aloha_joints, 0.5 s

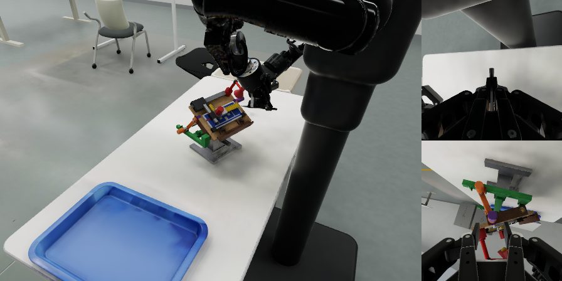R joints 28 -44 10 92 32 12 -6, 303 -92 182, 36 80 -48, -93 27 -26, 40. L joints -96 18 29 -106 -9 -19 22, 175 43 221, -31 -44 -85, -9 90 -43, 6. Camera -76 807 677, 41 -69 -60, -86 -52 1
[-1.681, 0.322, 0.499, -1.847, -0.158, -0.330, 0.392, 0.07, 0.491, -0.770, 0.170, 1.599, 0.559, 0.206, -0.103, 0.46]

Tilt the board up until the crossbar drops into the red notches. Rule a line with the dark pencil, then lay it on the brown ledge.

[-1.771, 0.545, 0.511, -2.228, -0.447, 0.220, 0.366, 0.00, 0.491, -0.770, 0.170, 1.599, 0.559, 0.206, -0.103, 0.46]
